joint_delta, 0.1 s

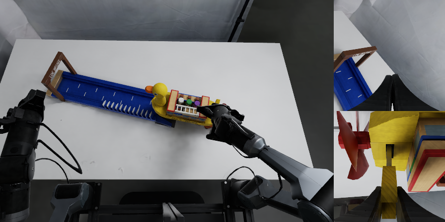R joints 54 78 -41 -47 41 -99, 297 -209 148, 62 -13 -77, 22 98 1, 14. L joints -1 40 -50 18 35 -63, 246 349 356, 93 22 -31, 37 -65 67, 0. Camera -6 2 851, 38 -2 -92, -1 -100 2

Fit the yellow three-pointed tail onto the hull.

R505491504504505496486 L500500500500500500501
